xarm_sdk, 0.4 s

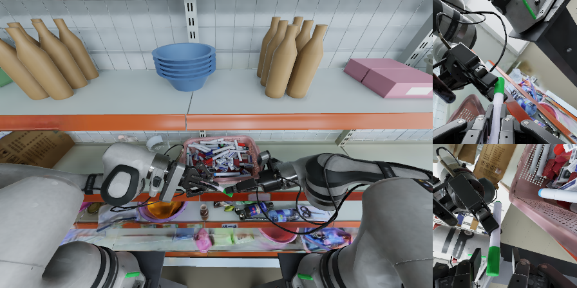R 238 -39 114, -16 96 -24, 40 -16 -90, 44. L 253 14 122, -8 -89 -44, -59 40 -70, 14. Camera -29 2 622, 70 1 -71, 1 -100 -1
right.set_servo_cartesian([238.3, -38.8, 114.3, -105.0, -21.2, 14.8])
right.set_gripper_position(423)
left.set_servo_cartesian([253.1, 13.8, 121.9, -122.1, -33.8, -165.8])
left.set_gripper_position(133)

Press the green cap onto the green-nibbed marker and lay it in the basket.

right.set_servo_cartesian([235.7, -73.9, 122.0, -105.3, -21.2, 15.2])
right.set_gripper_position(426)
left.set_servo_cartesian([254.1, 15.0, 120.8, -122.3, -34.7, -163.4])
left.set_gripper_position(4)
